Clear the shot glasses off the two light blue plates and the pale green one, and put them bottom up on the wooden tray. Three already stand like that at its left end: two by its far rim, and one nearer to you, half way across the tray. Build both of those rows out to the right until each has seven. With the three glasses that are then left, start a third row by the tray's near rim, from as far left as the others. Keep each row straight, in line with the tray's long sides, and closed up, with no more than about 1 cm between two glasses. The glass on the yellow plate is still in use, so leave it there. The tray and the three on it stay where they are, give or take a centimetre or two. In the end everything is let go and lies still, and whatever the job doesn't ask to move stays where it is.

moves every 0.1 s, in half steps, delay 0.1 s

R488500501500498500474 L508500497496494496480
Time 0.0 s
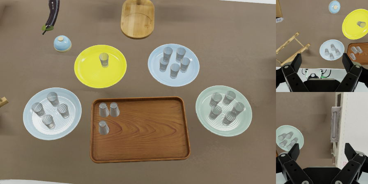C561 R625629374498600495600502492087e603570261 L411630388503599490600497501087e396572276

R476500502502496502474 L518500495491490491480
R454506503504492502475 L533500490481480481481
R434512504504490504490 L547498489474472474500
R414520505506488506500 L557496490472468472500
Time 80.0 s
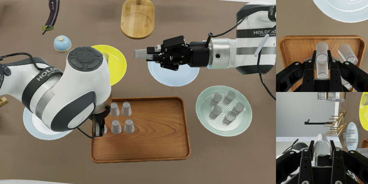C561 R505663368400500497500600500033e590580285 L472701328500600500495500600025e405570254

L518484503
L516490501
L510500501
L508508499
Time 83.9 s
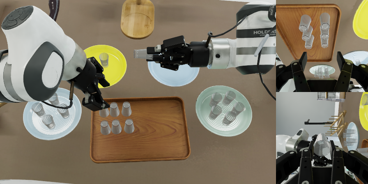C561 R505663367400500497500600500033e590580285 L478675345548588503495499600067e396570248

L536452594499502456500
L535468580498504462500
L539474576497504460500
L541472576499504454500
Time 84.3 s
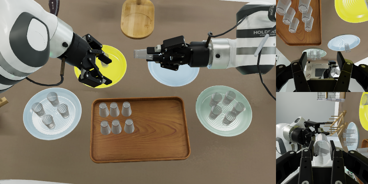C561 R505663367400500497500600500033e590580285 L481668358565576503496499600067e397570256

L540474566501502450500
L540478558501502450500
L543486539501502450500
L550490523501502450500
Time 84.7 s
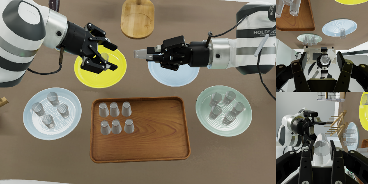C561 R505663367400500497500600500033e590580285 L486664366582558503497500600067e398570265

L557494514503500450500
L559496510503500452500
L547498509502500464500
L541500509502500468500
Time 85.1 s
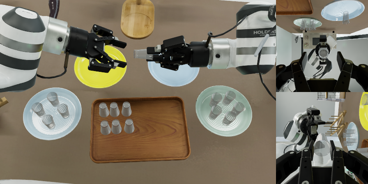C561 R505663367400500497500600500033e590580285 L493663367593537502498500600067e401572272

L535496512502498470500
L533494512502498472500
L529498510502498474500
L527498512502498474500
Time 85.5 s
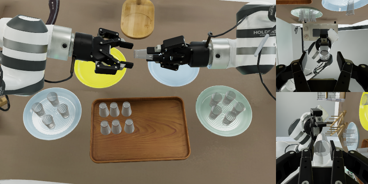C561 R505663367400500497500600500033e590580285 L498663367597524501498501600067e403573277

L525498512502496472500
L523500513502496470500
L519500513502496474500
L513502513501496482500
